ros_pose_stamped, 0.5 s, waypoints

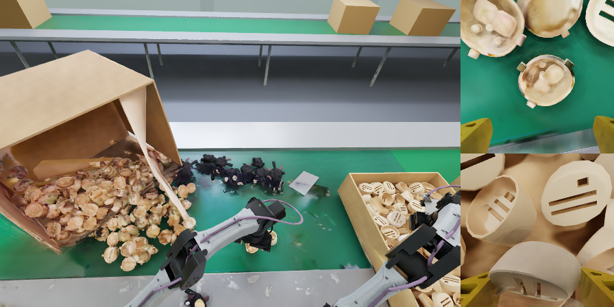R 274 -759 143, 19 -33 -92, -37 -90 24, 58. L 265 -116 72, 3 1 -100, -29 -96 -2, 75. Camera -66 2 907, 69 -5 -72, -4 -100 3
right_pose: {position: {x: 0.2744, y: -0.7590, z: 0.1432}, orientation: {x: 0.966, y: -0.173, z: 0.125, w: 0.149}}
right_gripper: {position: 0.0575}
left_pose: {position: {x: 0.2648, y: -0.1158, z: 0.0720}, orientation: {x: -0.989, y: 0.147, z: -0.016, w: 0.007}}
left_gripper: {position: 0.0747}

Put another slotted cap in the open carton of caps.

right_pose: {position: {x: 0.2774, y: -0.7659, z: 0.1450}, orientation: {x: 0.961, y: -0.177, z: 0.139, w: 0.162}}
right_gripper: {position: 0.0221}
left_pose: {position: {x: 0.2725, y: -0.1239, z: 0.0210}, orientation: {x: -0.990, y: 0.138, z: -0.017, w: -0.001}}
